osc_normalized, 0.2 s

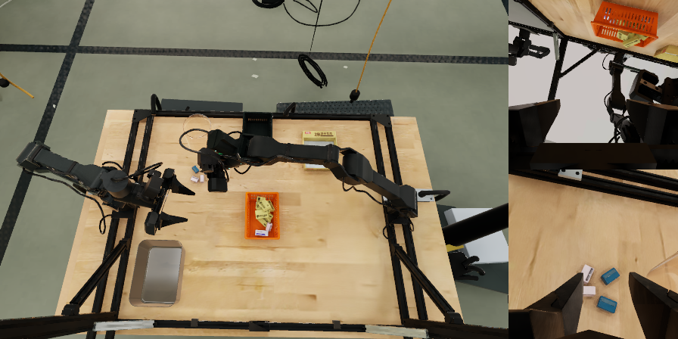R 98 189 134, 11 73 -68, 98 5 21, 32. L -57 211 200, -15 -97 -21, 96 -10 -25, 80. Camera -295 25 1009, 40 0 -92, 2 -100 0

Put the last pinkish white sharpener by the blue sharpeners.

[-0.074, -0.036, -0.035, -0.063, -0.044, 0.050, 0.21, 0.000, 0.000, 0.000, 0.000, 0.000, 0.000, -1.00]
